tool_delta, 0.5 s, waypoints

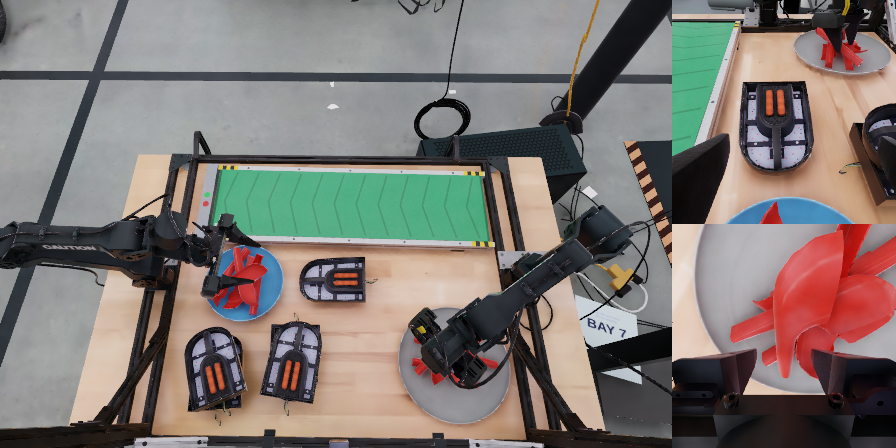R 228 982 112, -17 97 -16, 68 -1 -74, 56. L -186 846 288, 92 38 -10, -10 -2 -99, 79. Camera 1034, 0 91 41, 100 0 0

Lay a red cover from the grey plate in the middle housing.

R500499504500500500483 L500500500500500500501
